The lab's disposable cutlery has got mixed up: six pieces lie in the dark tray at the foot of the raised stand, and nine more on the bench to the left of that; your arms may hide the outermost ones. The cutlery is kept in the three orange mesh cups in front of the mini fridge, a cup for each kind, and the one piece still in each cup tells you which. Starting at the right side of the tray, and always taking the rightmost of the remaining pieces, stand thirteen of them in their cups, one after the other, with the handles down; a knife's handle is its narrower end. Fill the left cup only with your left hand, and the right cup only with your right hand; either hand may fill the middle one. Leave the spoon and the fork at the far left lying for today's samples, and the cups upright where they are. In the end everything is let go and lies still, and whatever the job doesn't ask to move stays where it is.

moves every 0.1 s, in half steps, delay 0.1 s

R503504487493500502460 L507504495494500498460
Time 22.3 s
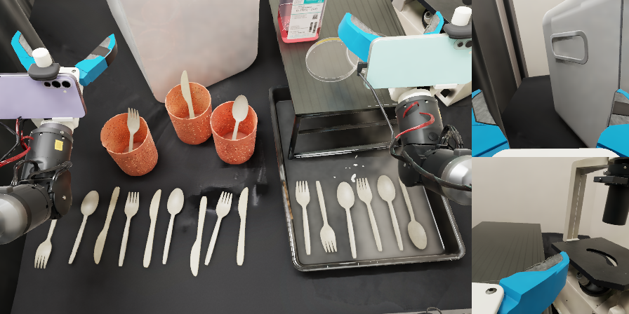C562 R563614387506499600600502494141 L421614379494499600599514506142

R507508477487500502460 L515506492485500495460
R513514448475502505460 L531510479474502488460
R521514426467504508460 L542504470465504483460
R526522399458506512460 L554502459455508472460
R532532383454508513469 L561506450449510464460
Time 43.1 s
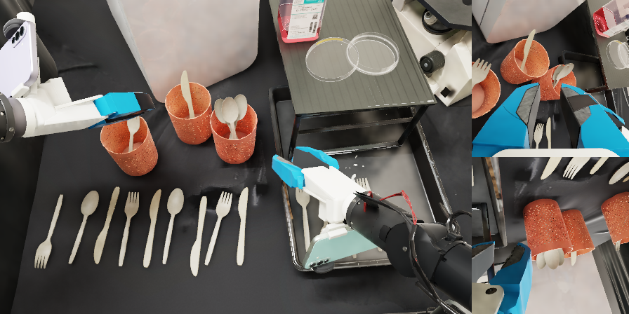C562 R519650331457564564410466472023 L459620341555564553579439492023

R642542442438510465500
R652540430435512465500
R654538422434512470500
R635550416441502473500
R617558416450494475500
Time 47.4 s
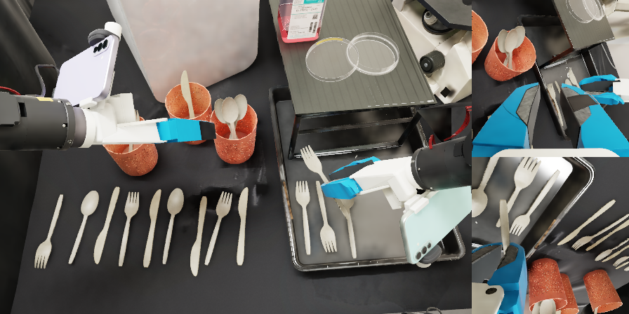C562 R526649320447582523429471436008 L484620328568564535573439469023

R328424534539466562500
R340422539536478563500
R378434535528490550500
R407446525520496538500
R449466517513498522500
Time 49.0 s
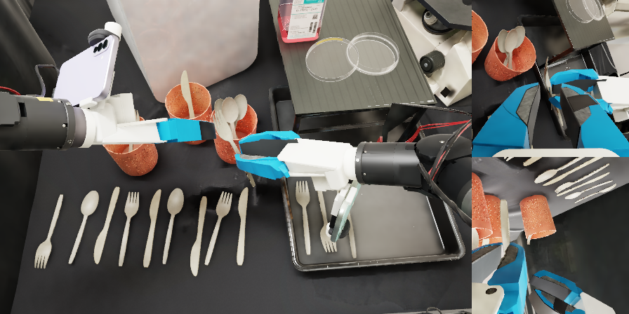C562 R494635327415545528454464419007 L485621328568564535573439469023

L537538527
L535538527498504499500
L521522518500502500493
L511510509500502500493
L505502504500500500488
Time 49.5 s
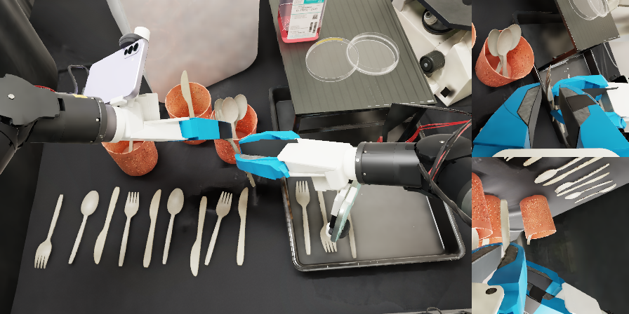C562 R494635327415545528454464419007 L491627332569564532572438468017

L503500503501500498490
L502498501501500498492
L503498500500502500495
L501498498500502500495
hold
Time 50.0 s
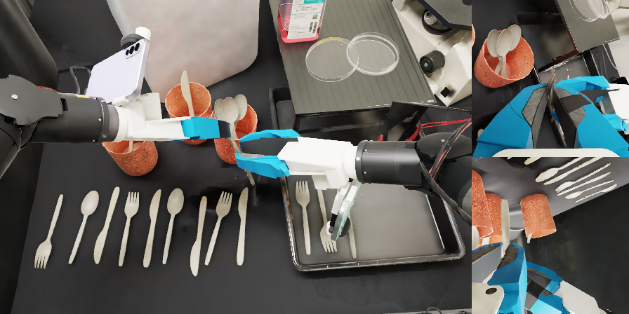C562 R494635328415545528454465418007 L491627333570564533572437469005

R500500497499500502515
R500500497499500502515 L500500500503502503514
R518490492499500502509 L496502502503502503496
R538484490 L496500502500498500494
R576486486491508489500
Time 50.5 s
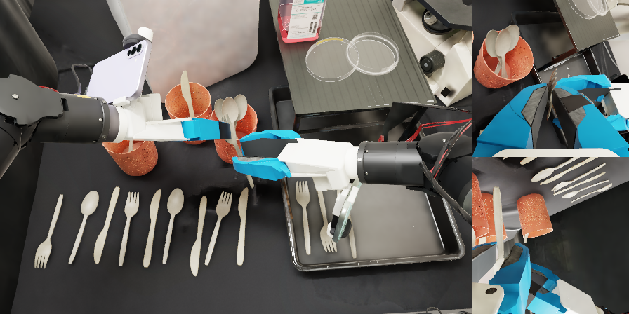C562 R497633325415545526456463418021 L491628333569565532572440466003

R604496481480514477500 L504492498
R621526488463530460500 L486484507503498505500
R629558495448544447500 L467478514510498513500
R634576504445560442525 L429460531518496531498
R638582511446570440525 L395448542526492543498
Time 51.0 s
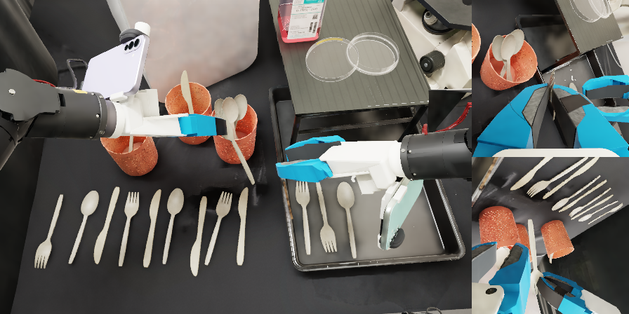C562 R517639322435572524432459439034 L488625335566567535575445465003

R638580518457576439512 L366434551530486554498
R641578523466580439500 L347428558530480560498
R630584530480574443500 L336428559526472559498
R620590529487568447500 L331428558523466559498
R579582528499544465500 L345464549511468554498
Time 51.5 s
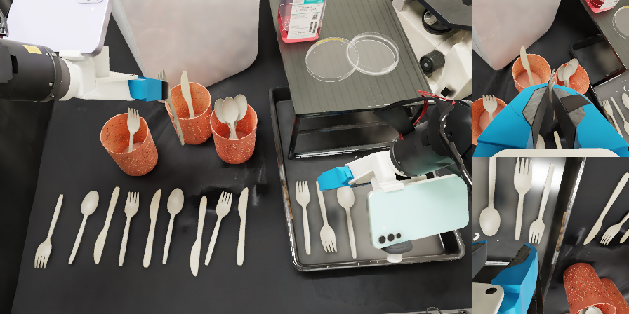C562 R545659321486597519401487493045 L456610348527578557595488471003

R541574522503524481500 L360502543502470549498
R511544520507508495500 L407542528493482533498
R501520520508502499500 L450564515492490519498
R500506518508500499500 L481544507495498509498
R498502517507500501500 L490524505
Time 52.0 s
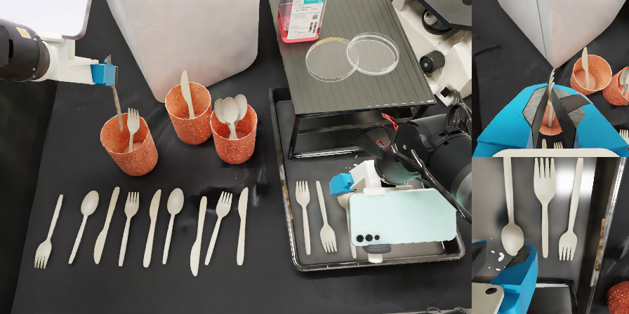C562 R548666322493598519400493500045 L443616351508583556598503481003

R500502516507500501500 L492506509
R500502516506500500500 L494500510
R498502511 L492500509
R499500507 L492502509
L493502508
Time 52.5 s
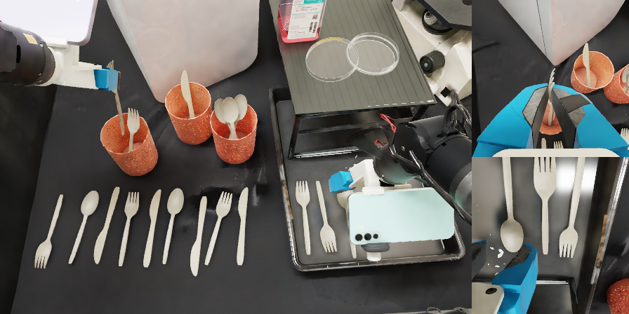C562 R548666324493597521400493499045 L443616352508582556598504481003

L495502503
hold
hold
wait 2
R501500498 L501520498500500500505
L500544497
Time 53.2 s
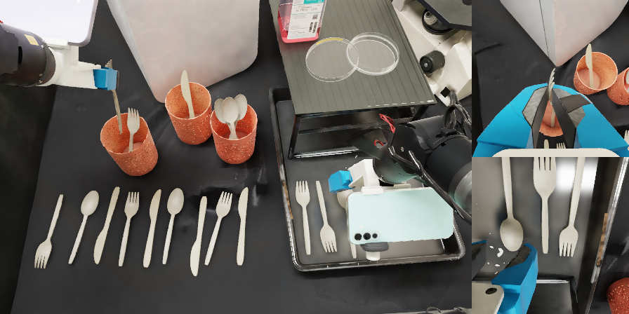C562 R548666324493597521400493499045 L442617353507582557598505481003

L501578493
L501596490
L499594492
L500584494
L501558498507498498500
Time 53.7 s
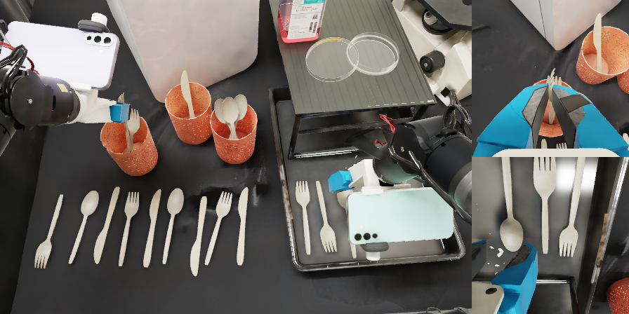C562 R548666324493597521400493499045 L442639349506584554598506480003

L502538501507498498500
R499518502 L502510504507498498514
R499534504 L500494506504500498514
R499540504 L500486503504500498508
R498536506 L500484500
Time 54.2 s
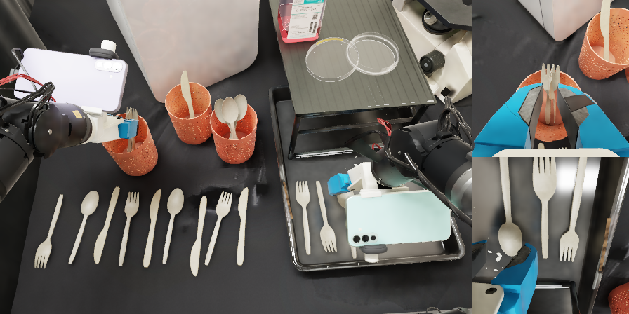C562 R548671323493598521400493500045 L442645349506583555598506480016

R499526504 L498464490
R499520502 L495444478
R501516498502500501495 L494408455
R501514496502500501495 L491380437
R500514494502500501490 L492386438
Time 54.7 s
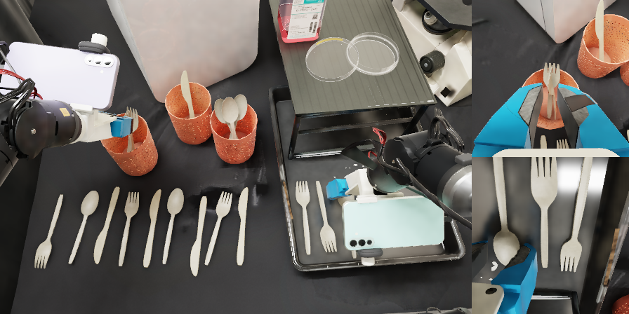C562 R548674324493597522400493499041 L441634344506582557598506481016

R499514492500500500490 L496408444
R501516490497500500490 L500448463
R502516489497500500490 L504474477
R505496488497500500490 L505488488
R505476488496500499490 L505490491
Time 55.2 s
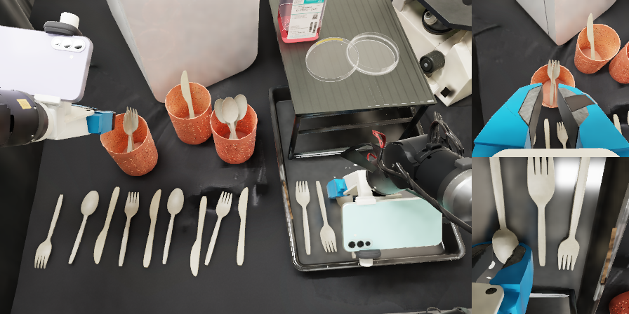C562 R547674324492597524400492498030 L440623338505582557598507481016

R488438492502496504495 L505490494
R469400500509492511495 L505490494
R424382514524482524495 L504490495
R388382523534474534505 L504492498
R362386529543470542500 L503496500
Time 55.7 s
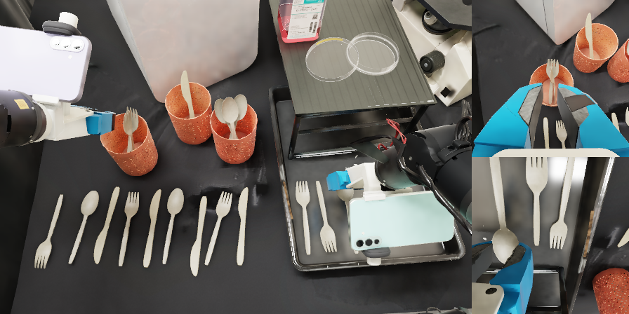C562 R540659324482594531402485490030 L440622338506582557598506481016

R352384537550468543500
R355380546556470543500
R360380549555472540500
R374376561559478535500
R385368573565484532500
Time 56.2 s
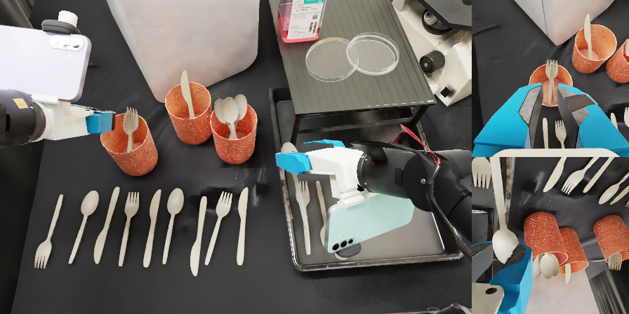C562 R511638332451570551414468461030 L440622338506582557598506481016

R405362589570494523500
R420362600571502516500
R433366606571512506500
R439362608574520497500
R456396597566528491500
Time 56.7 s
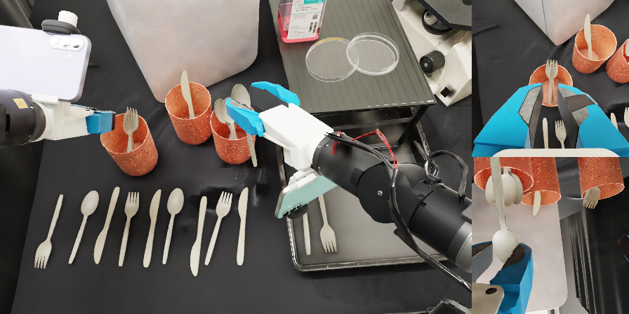C562 R492615350444535575418485445030 L440622338506582557598506481016

R477436585554534489500
R493486552534524495500
R499514526518512497500
R501508511509504502500
R500502503
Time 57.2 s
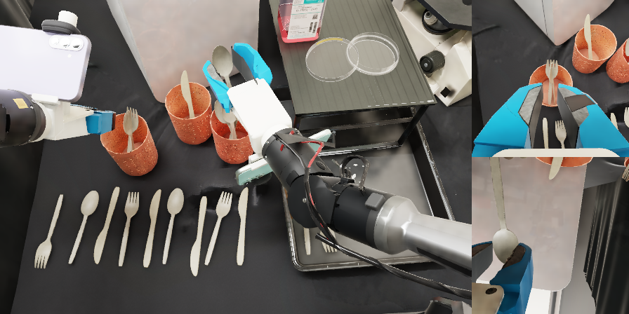C562 R488613360456520588411501455030 L440622338506582557598506481016

R500492503
R502488504
R502488504
R502490504
R500492503
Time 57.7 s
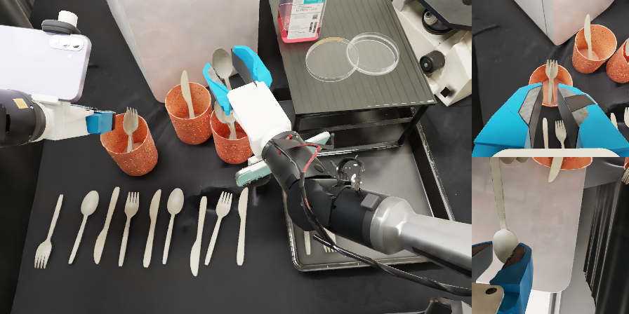C562 R488613361456519588411501455030 L440622338506582557598506481016

R500494503
R499496502
hold
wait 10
R503522497
R504546495
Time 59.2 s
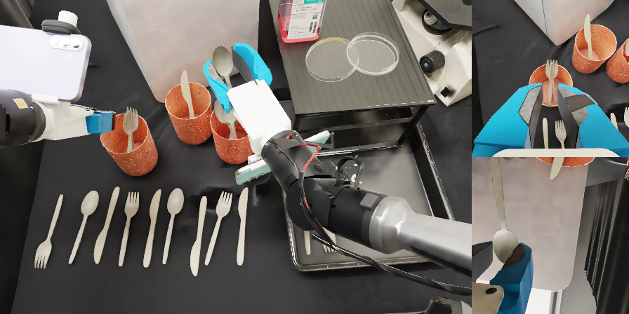C562 R488613361457517588410501456030 L440622338506582557598506481016

R505586491
R505620485
R504622483
R506612481
R506580487
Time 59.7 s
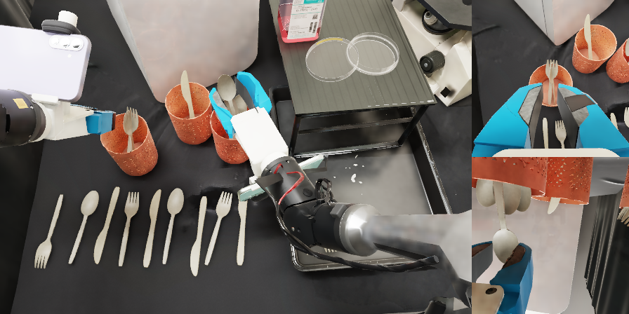C562 R489633359457519588410501456030 L440622338506582557598506481016

R506558490
R505530491500500503514
R505514491499500502514
R507508492498500499508
R508508491
